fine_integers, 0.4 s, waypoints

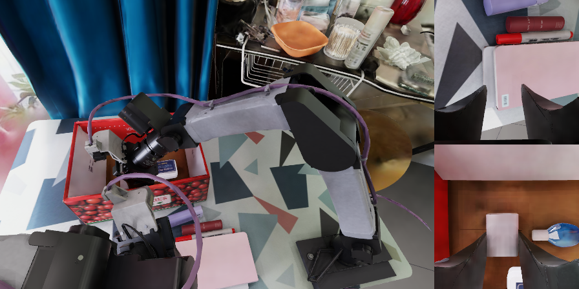R 239 165 35, -7 70 -72, 100 8 -2, 33. L 34 85 79, 52 -30 -80, -1 -94 35, 40. Camera -82 58 569, 60 -19 -78, -18 -98 10
23865,16460,3464,-16872,-18185,-6704,3311,3431,8473,7893,26851,1280,7607,4014

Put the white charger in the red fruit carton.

23901,16419,2857,-17004,-18271,-6715,0,3434,8594,7794,26874,1277,7522,3952
